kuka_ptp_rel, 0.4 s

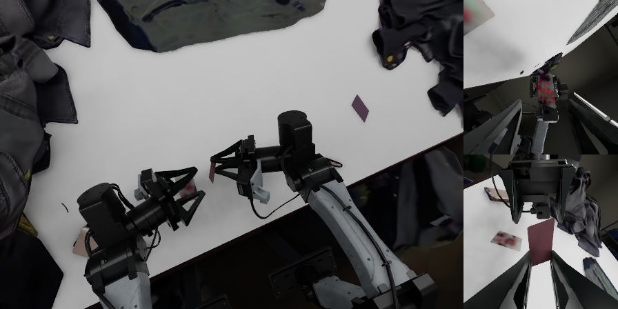R joints -1 113 69 -18 -69 -93, 409 -24 116, 20 93 -32, 85 0 52, 31. L joints 4 110 72 -34 71 -74, 390 41 140, 17 -93 -32, 84 -3 54, 70. Camera 493 36 701, -12 -16 -98, -32 -93 19

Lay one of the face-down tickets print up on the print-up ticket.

R: PTP_REL {A1 0.07, A2 0.33, A3 0.21, A4 -0.10, A5 -0.38, A6 -0.08}
R: GRIP(26.8)
L: PTP_REL {A1 -2.04, A2 -2.14, A3 -2.93, A4 7.55, A5 -1.39, A6 -7.26}
L: GRIP(69.8)
